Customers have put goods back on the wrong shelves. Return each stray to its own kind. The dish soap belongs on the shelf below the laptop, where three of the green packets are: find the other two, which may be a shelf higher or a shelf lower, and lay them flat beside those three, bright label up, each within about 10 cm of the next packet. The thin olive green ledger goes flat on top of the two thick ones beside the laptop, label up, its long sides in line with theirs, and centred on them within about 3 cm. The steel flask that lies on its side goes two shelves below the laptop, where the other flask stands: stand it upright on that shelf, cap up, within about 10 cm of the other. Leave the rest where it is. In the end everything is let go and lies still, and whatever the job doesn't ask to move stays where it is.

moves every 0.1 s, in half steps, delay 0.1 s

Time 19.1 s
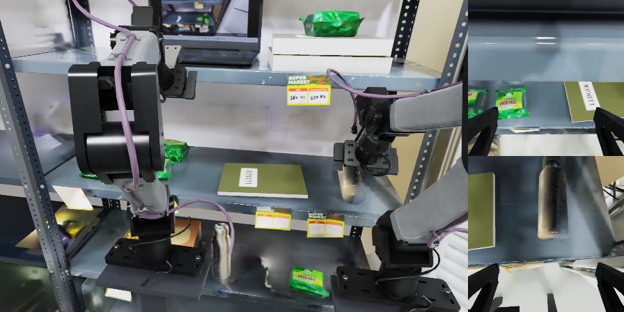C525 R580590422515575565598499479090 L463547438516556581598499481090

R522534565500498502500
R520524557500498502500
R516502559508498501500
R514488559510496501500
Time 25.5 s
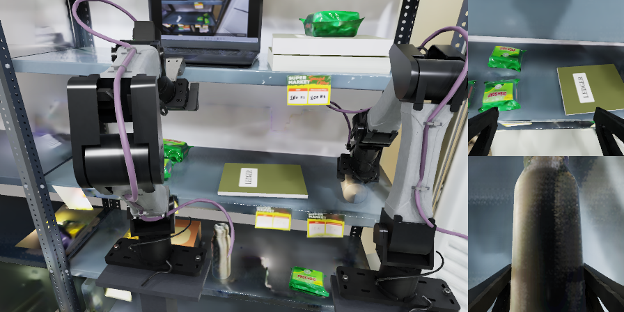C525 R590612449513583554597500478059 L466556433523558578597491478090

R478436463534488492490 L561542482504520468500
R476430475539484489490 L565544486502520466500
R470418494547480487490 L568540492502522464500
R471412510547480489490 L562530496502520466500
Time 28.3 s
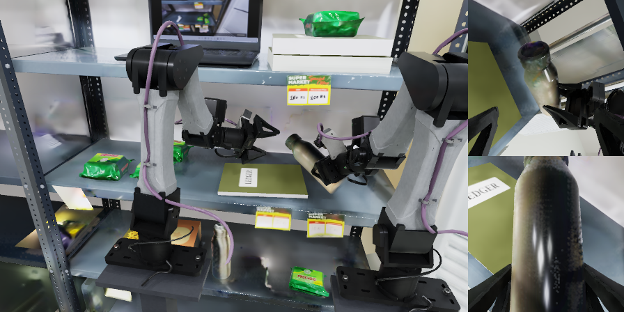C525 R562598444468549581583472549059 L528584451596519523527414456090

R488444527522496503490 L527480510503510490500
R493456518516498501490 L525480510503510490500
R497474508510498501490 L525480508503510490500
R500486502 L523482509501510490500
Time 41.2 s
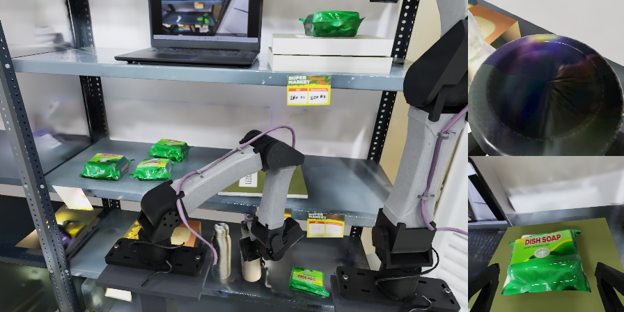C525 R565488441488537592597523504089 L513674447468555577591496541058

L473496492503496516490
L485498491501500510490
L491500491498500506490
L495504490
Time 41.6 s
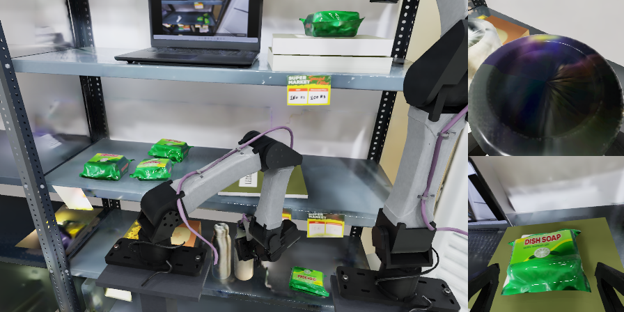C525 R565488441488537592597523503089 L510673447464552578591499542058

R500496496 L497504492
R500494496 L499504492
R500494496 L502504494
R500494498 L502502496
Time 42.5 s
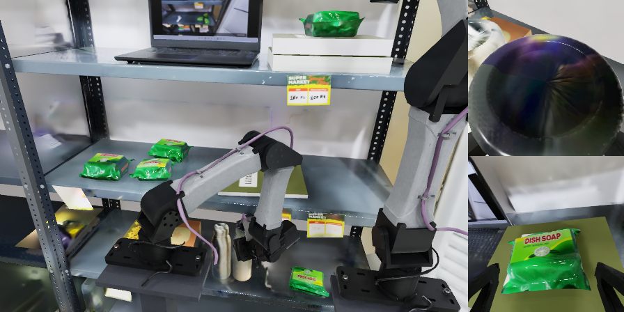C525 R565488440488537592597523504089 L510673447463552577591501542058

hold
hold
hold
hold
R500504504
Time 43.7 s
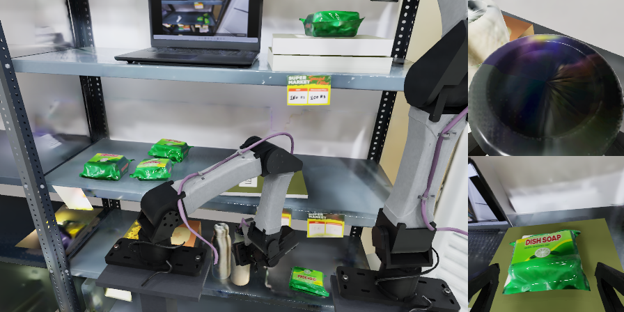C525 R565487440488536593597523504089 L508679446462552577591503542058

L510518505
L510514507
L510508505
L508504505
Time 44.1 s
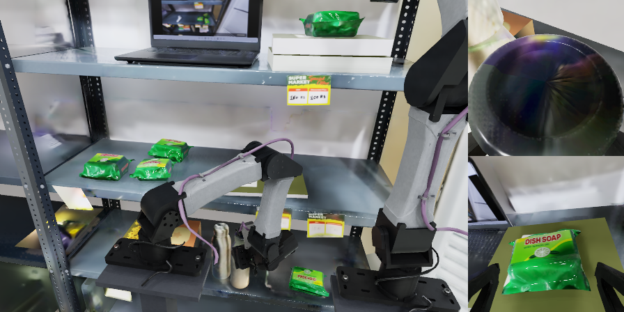C525 R565487440488536592597523504089 L509681446462552577591503542058

L508502505502502496532
L508502505504502496532
L506502504502500496528
L504504502
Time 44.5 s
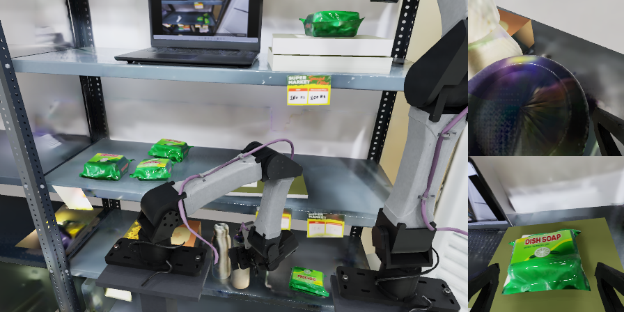C525 R565487440488536592597523504089 L509681446463552577591501542089

L502504500
L502504500
L500504498
L505502484
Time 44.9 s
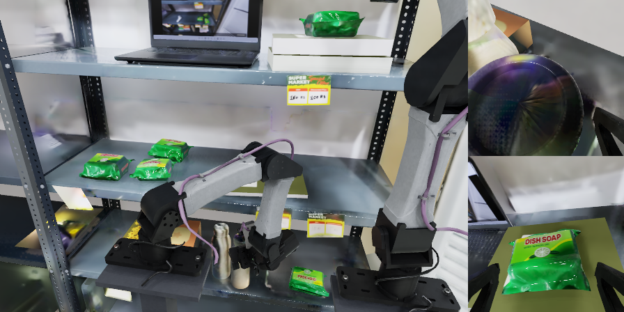C525 R565487440488536592597523504089 L510681447464552577591500542089

L512496471
L519490455
L523484444
L522476442
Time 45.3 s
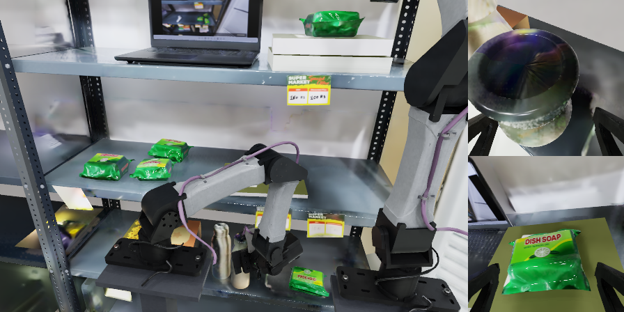C525 R565487440488536592597523504089 L513682440465553578592501540089

L525468444
L548476461500508494500
L568486474497520490500
L561492490497518490500
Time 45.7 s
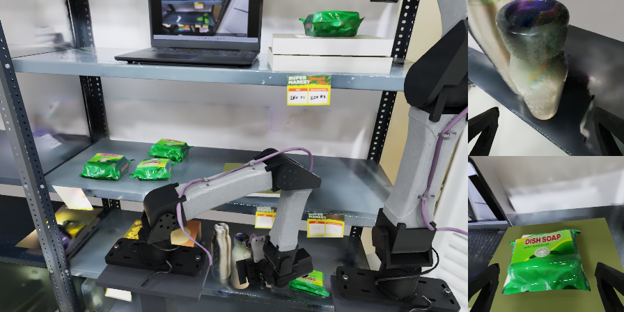C525 R565487440488536592597523504089 L518681432469553579593501536089

L572500491493526486500
L583510487491532485500
L575510487491530487500
L583514483489536487500
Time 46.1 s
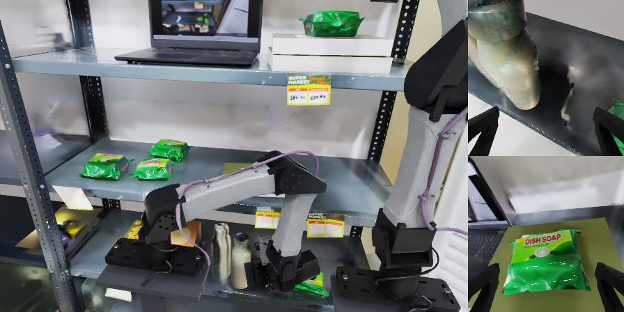C525 R565487440488536592597523504089 L528682430483555582597496523089

L585522479487542487500
L563522482489534491500
L567524476489538489500
L572524473489542489500
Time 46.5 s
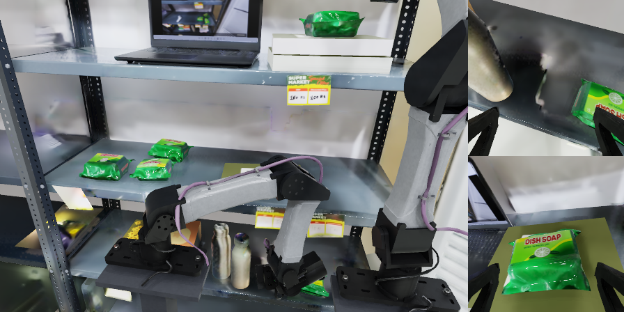C525 R565487440488536592597523504089 L537684427499558581599492507089

L563516478491536489500
L565514478491536489500
L565510480493536486500
L565510480493534486500
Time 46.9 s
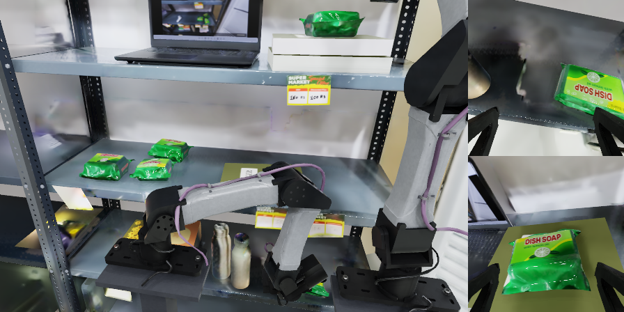C525 R565487440488536592597523504089 L545688424516561578599488490089

L555508482493528488500
L553504485495526488500
L549500487495524488500
L545502487495522488500
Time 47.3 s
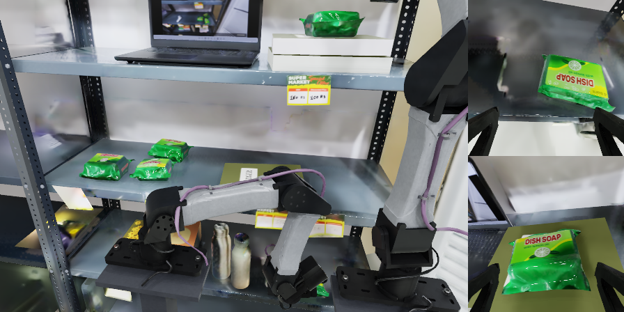C525 R565487440488536592597523504089 L549689422524561575597485481089

L541502487495522490500
L539502487495520488500
L539500487497520488500
L539500485497520488500
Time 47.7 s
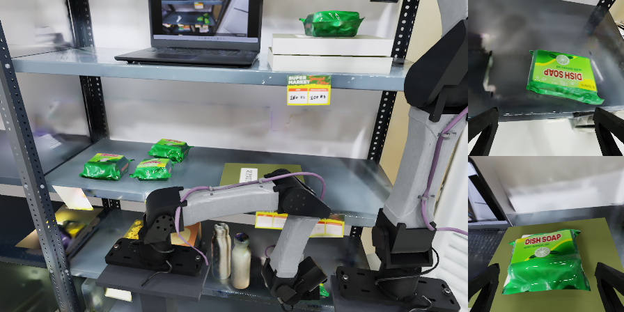C525 R565487440488536592597523504089 L552691421532562572595482474089

L535496488497516490500
L532494492497514492500
L526492494497510492500
L524492496497508492500
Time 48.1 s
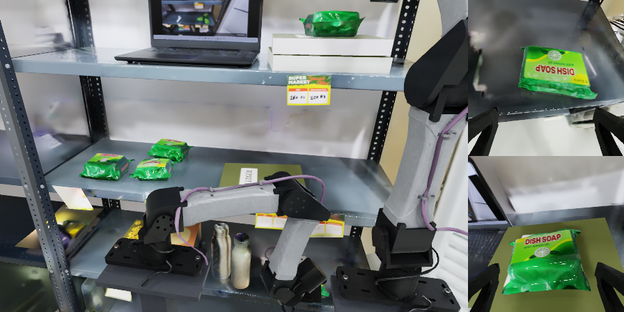C525 R565487440488536592597523504089 L554691420535562570594481470089

L520492497497506492500
L520492497497506492500
L518494499498506494500
L512494499500504496500
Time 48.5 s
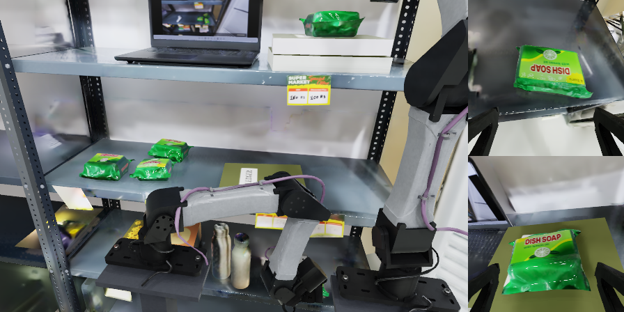C525 R565487440488536592597523504089 L555691419537562569593479468089

L508494501
L506496502
L502496502
hold
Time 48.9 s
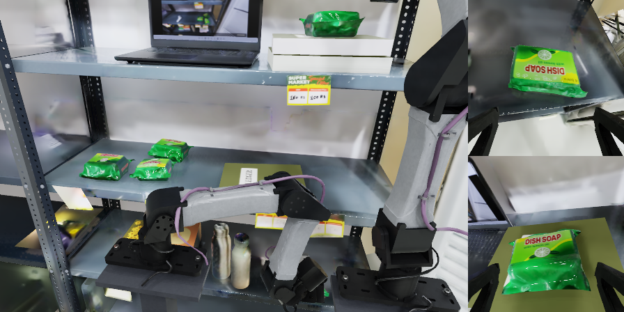C525 R565487440488536592597523504089 L556690419539561569592478467089

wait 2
R495506514498498500500 L507502520
R490512527 L514506537500500498500
R483520545496496502500 L524514559500502498500
R477522554496494502500 L519524573498504500500
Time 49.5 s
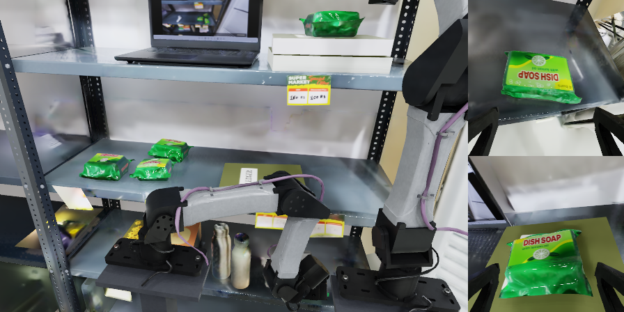C525 R565490444488538592597523503089 L561689424541559569591475467089

R481522545496496502500 L508540570496506504500
R486518533496496502500 L506550558497506508500
R489514521 L502560538495508510500
R491516519498496504500 L502566524495508510500
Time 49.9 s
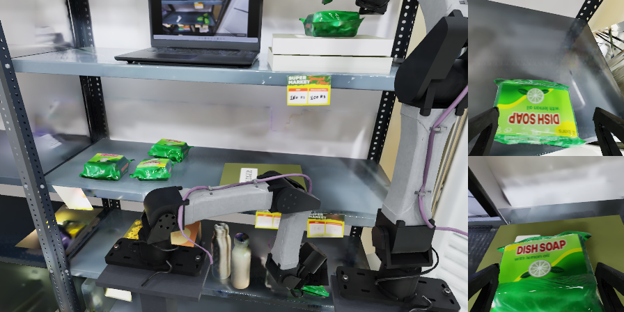C525 R563496451487543589597523503089 L566693437544557570590473466089

R477514516 L508556505495506510500
R462500508 L516546493495504510500
R466496506 L511532487495502510500
R481512509503502490500 L499546486495502522500
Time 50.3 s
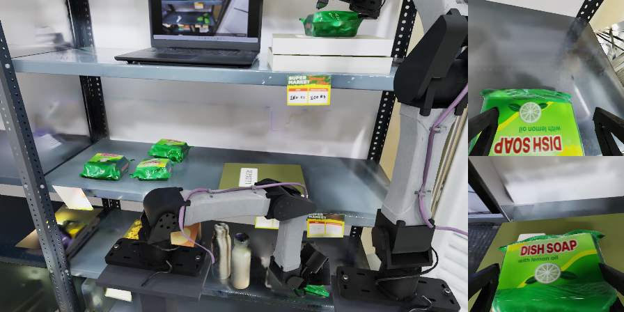C525 R559497452485543589597523505089 L570695440544556570590473465089

R493522510503502480500 L485558487500500532500
R493522508503500480500 L479558489500500532500
R496506500507498480500 L467564486498500534500
R500494494511498481500 L457568485496500536500
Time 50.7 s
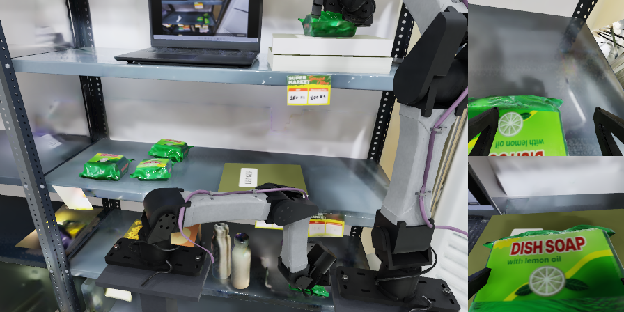C525 R559504455490547588599514504089 L574696441540556573591481464089

R499492490511498483500 L455572485496498536500
R501492492511500483500 L453576483496498536500
R502492494511500483500 L449580481494498536500
R504494496509502481500 L447582479492500537500
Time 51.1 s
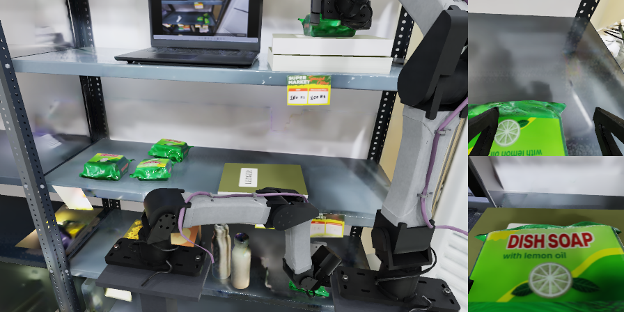C525 R558506455492547588600507506089 L575697443535554576593489465089

R504488494509502487500 L444580475490500533500
R503482492509502491500 L444578472486502529500
R503480490510502495460 L444576470484502525460
R501480490508502497460 L444576470483502523460
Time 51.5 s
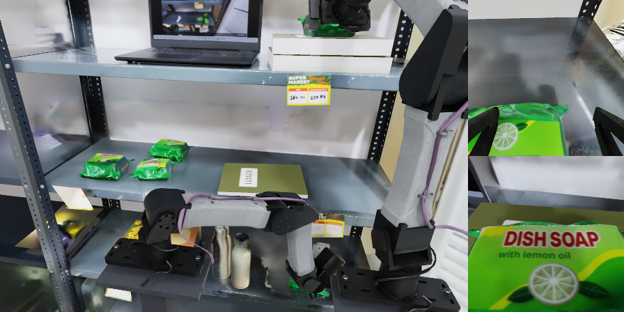C525 R559507456495546589600501505084 L574698443532554578594495465071

R499480490506500500460 L448574469483502521460
R499480490506500500460 L454572469483504517460
R499480490506500500460 L456570467483506517460
R499482490506500500490 L462566468481506515478
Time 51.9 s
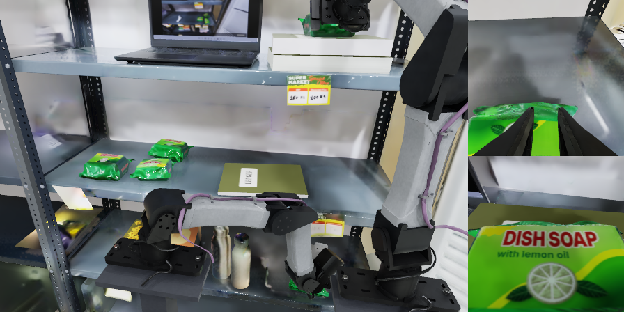C525 R559507456495546589600501505084 L572698445529553580595496468003

R499482490506500500490 L466566464481508517500
R499482492 L468564464481508517500
R502482494 L466564464481510519500
R502482498506500502490 L466564464481510519500
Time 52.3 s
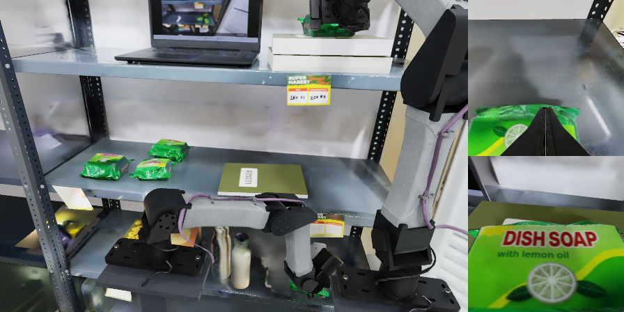C525 R558507455495546588600500505084 L572698445529553580595495469000

R502482500506500502490 L466564464481510519500
R502484500506500502490 L466564464481510521500
R502484500506500502490 L466564464481510521500
R502484500506500502490 L466564464481510519500
R502484502506500502490 L466564464481510519500
R502484502506500502490 L466564464481510521500
R500486502506500502490 L466564464481510519500
R498486502506500502490 L466564464481510519500
R498486502506500502490 L466564464481510521500
R500488504 L466564464481510521500
R500490506 L466564464481510521500
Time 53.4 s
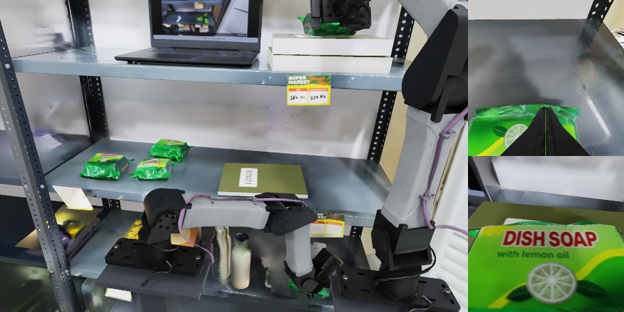C525 R559506454495545589600500506084 L572698445529553580595494469000

R500494504 L466564464481510519500
R498496504 L466564464481510519500
L466564464481510521500
L466564464481510521500
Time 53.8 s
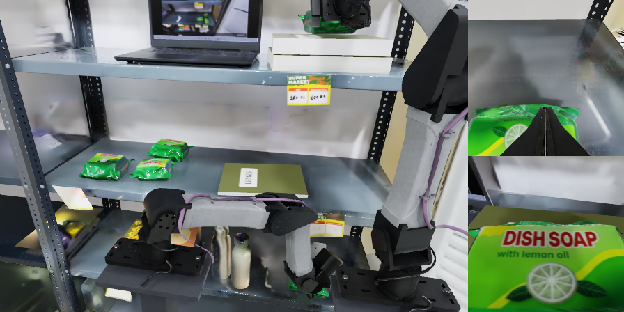C525 R558505455495544590600500506084 L572698445529553580595494469000

L466564464481510521500
R500500500 L500500500500500500500
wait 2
L498504498
L494492494496502500540
L492480493496502498540
L479470487492502497540
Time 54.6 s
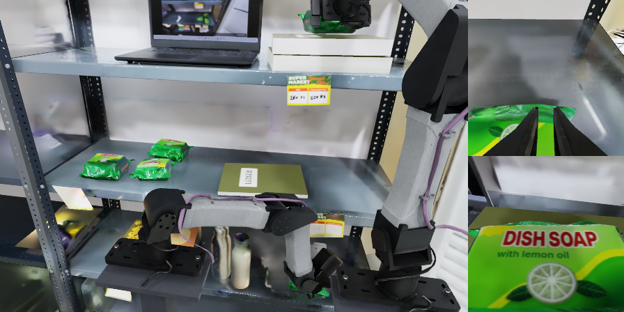C525 R558504455495543590600500506084 L573698443533553578594491466038

L471462486490500493540
R500506502 L469462486487500485540
R500506502 L475462492489498481524
R500506502 L482464499490498477508
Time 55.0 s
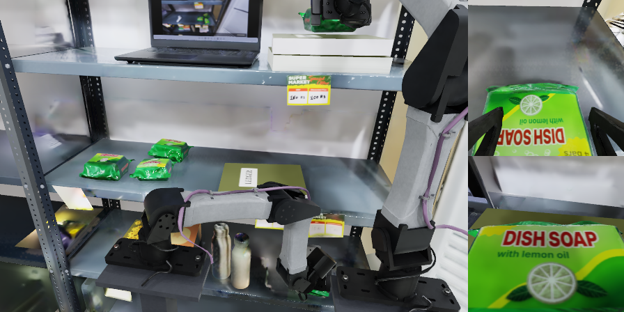C525 R558504454495543590600500506084 L564699436536562570592487464088

R500506502 L497464508495496480500
R500508502 L519440523502496474500
R500510502 L524438525505496478500
R500510502 L521436523507496478500
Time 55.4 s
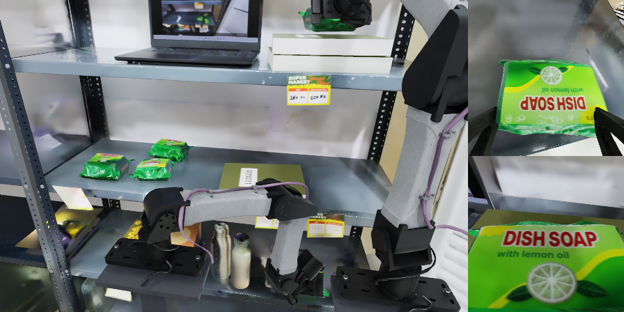C525 R558504454495543590600500506084 L559701432539567563591480464089

R500508502 L524432527507494478500
R498508502 L528426530508494475500
R498508502 L538416538512492469500
R498504502 L551408545516492469500
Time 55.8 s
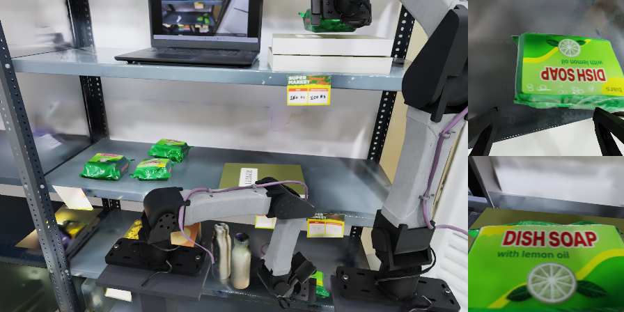C525 R558504454495543590600500506084 L554704428539571558591480464089

L561404552520492469500
L566402556520492471500
L564402558522490473500
L560404556522490475500
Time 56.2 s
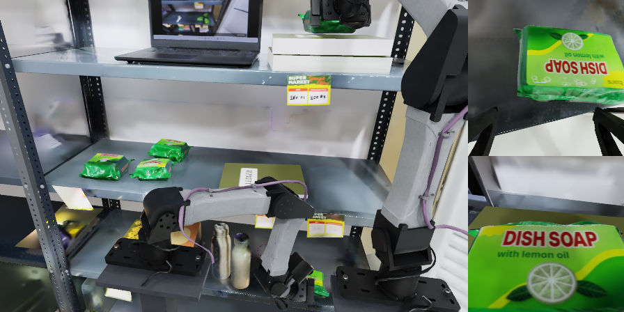C525 R558505455495544590600500506084 L554704428541571557590477464089

L560406556522490475500
L553414553521490477500
L541434541517492481500
L520462525511494489500
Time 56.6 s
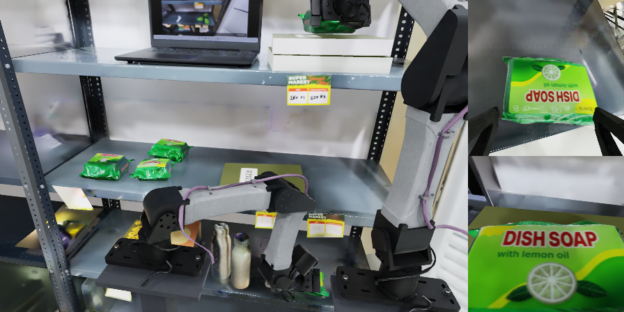C525 R558505455495544590600500506084 L561694434546562563589471465089

L505488508506496498500
L496502500
L498506498
L500506496
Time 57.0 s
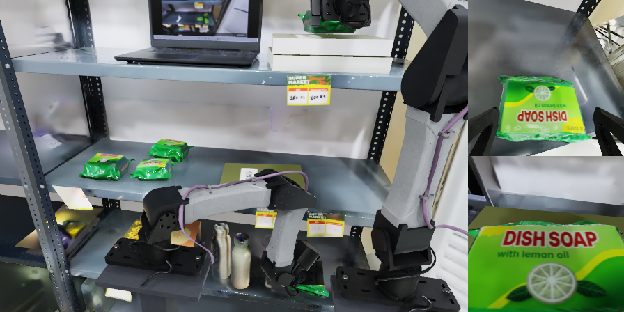C525 R558505455495544590600500506084 L562692435545559566589470466089

L500506494
L500506496
L500506496
L500506496
L498508496
L496508496
L496508496
L496528502
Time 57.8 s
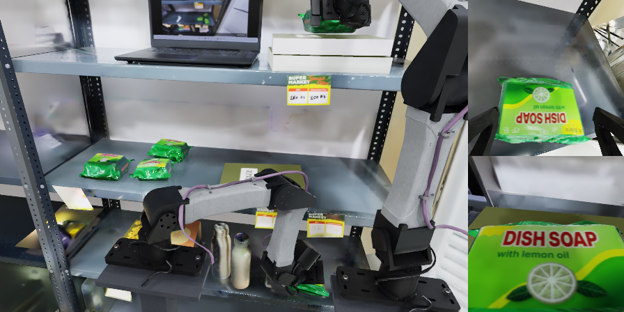C525 R558505455495544590600500506084 L562692436546559566589470466089

L499550510
L497564512496504502500
L483578509494504506500
L474564502495504508500
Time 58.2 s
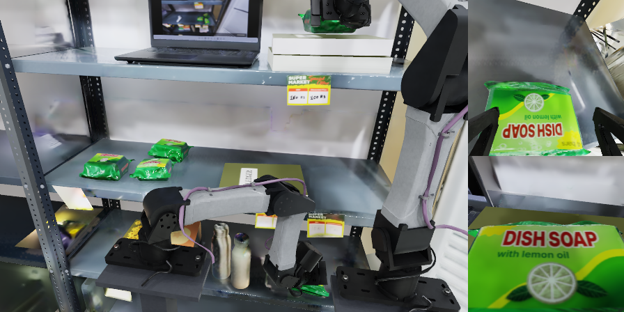C525 R558505455495544590600500506084 L564698439547558566588468466089

L480542497496504506500
L486522493496504506500
L492514495
L503512492500504506500
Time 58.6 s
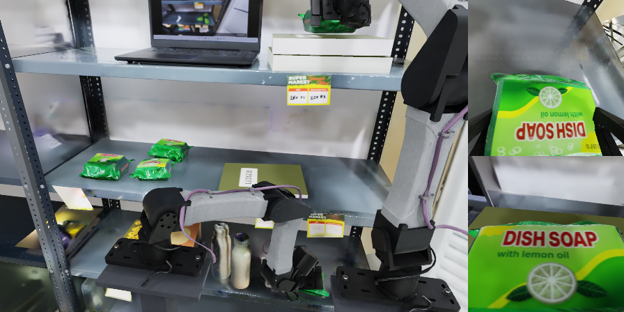C525 R558505455495544590600500506084 L563701438546560566589469466089

L515512489501502508500
L521512487501502508500
L517514485501500510500
L505518484501500510500
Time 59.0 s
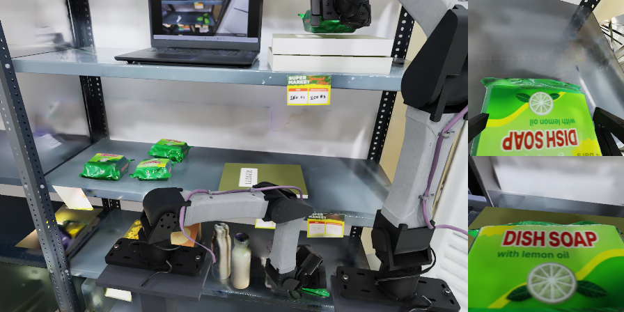C525 R558505455495544590600500506084 L566700439544560567590472466089

L501516484498502506500
L499524488503502518500
L499532490508504528500
L497534492510504531500
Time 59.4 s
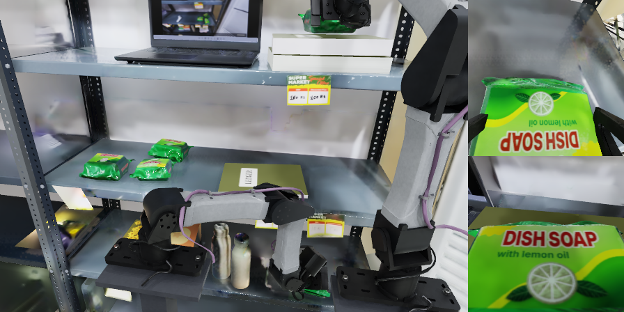C525 R558505455495544590600500506084 L567702440541561568591477466089

L493534490508504530500
L489532491506502528500
L487534491506502526500
L486534493506502526500
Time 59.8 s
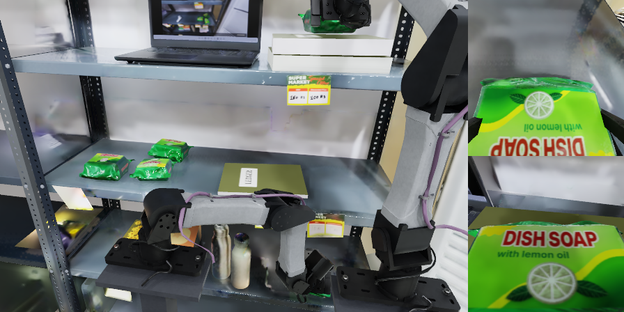C525 R558505455495544590600500506084 L568704440534562570593489465089

L484534493506502526500
L483530491503500522500
L481522491503500516500
L481518491503500512500
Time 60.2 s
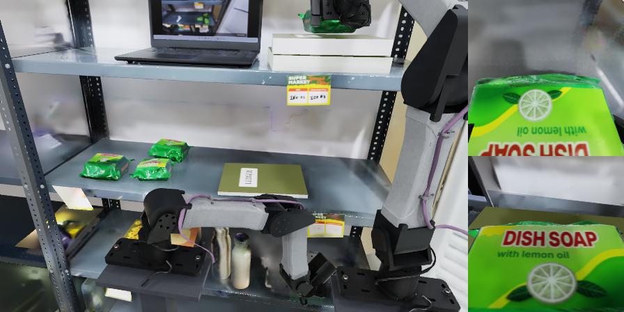C525 R558505455495544590600500506084 L569707440530563571593497464089

L483516491501500510460
L482516493501500508460
L486514493500500506460
L486514493500500506460
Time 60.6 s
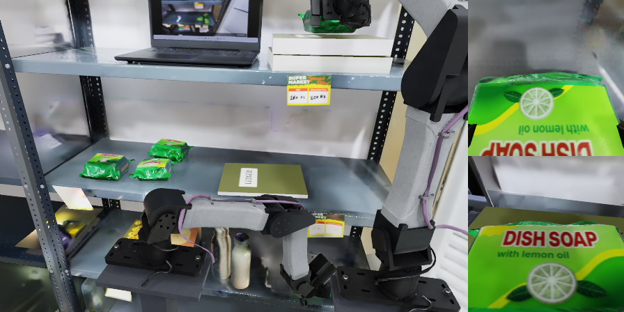C525 R558505455495544590600500506084 L568707440530563572593498464085

L486514493500500506460
L486514493500500506490
L486514493500500506490
L486514495498500506490
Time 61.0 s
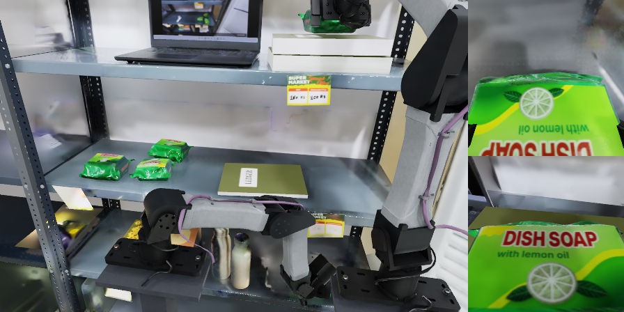C525 R558505455495544590600500506084 L568707440529562573593498464085

L486514495498500506490
L488514495496502506490
L488514495496502506490
L488514495496502506490
L488512495498502506490
L490512495
L490510495
L490510495
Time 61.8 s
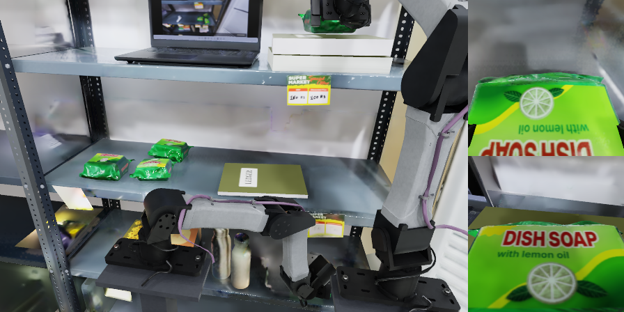C525 R558505455495544590600500506084 L568707440530562573593498464085

L490510495
L490510495
L490510495
L490510495
L490510495
L490510495
L490510495
L492510497
L492508497
L492508497
L492508497
L496506498
L496506498
L494508496
L492508497
L492508497
L494508496
L496506498
L496506498
L494508496
L489478491
L487450487
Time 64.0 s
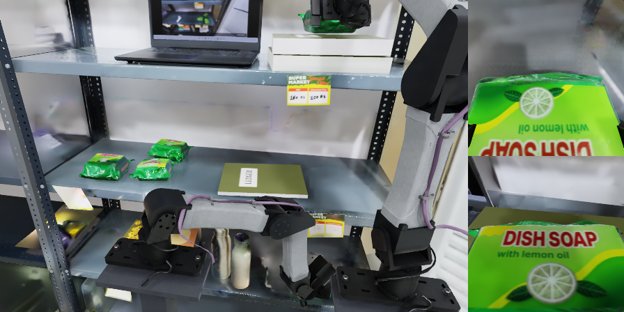C525 R558505455495544590600500506084 L566707439529563572593500463085

L493432486
L503414484
L513400481505498486490
L529384484509498477490
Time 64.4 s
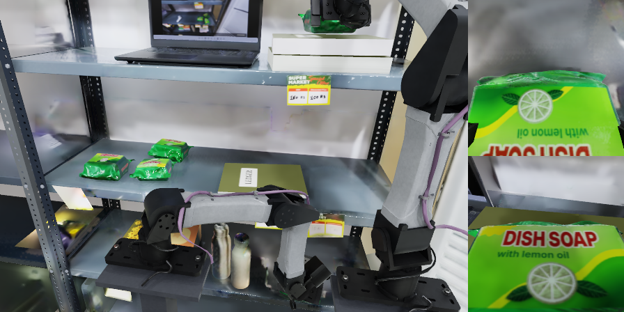C525 R558505455495544590600500506084 L554706431520571568591511461084

L543370487512498469490
L579374513517496457490
L611376537521492449490
L640378557524490440490
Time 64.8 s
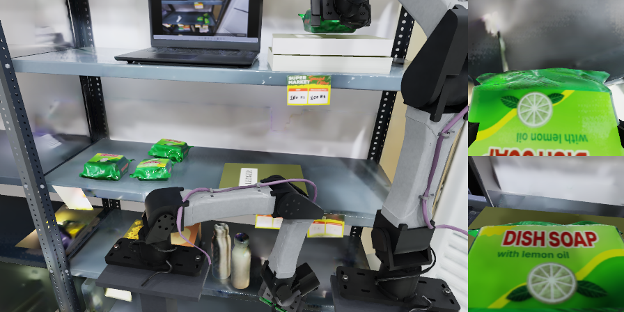C525 R558505455495544590600500506084 L539706421511578562587523456084

L655372566526488434490
L659370570528488430490
L661368570530488430490
L659370570530488430490
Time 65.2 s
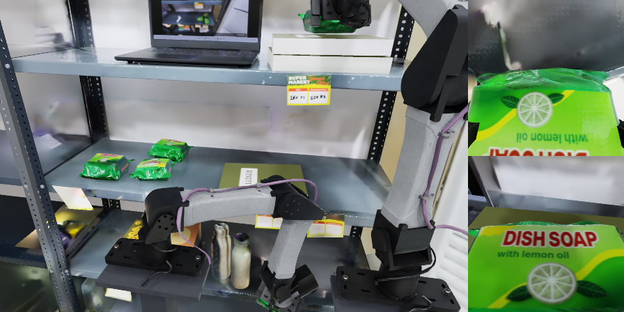C525 R558505455495544590600500506084 L541705421511578561587522456084

L651372567528488434490
L630384558526490440490
L582390527521494453490
L536408498516500465490
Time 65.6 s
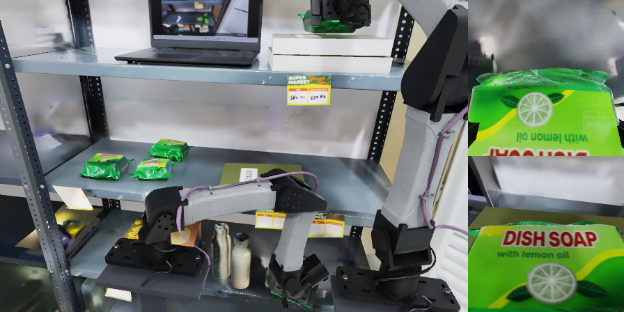C525 R558505455495544590600500506084 L553695427521570568592510461084

L494420470511504477490
L475432457507506484490
L477434459507506484490
L488422465507504480490
